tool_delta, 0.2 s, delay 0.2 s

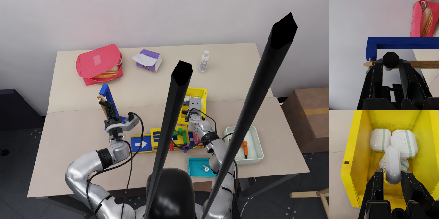R 132 938 524, 5 71 70, 100 0 -7, 21. L -200 764 446, -28 -2 96, 0 100 2, 20. Camera 1004, 0 87 49, 100 -1 0

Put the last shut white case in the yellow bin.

R500500500500500500518 L500500497500500501518
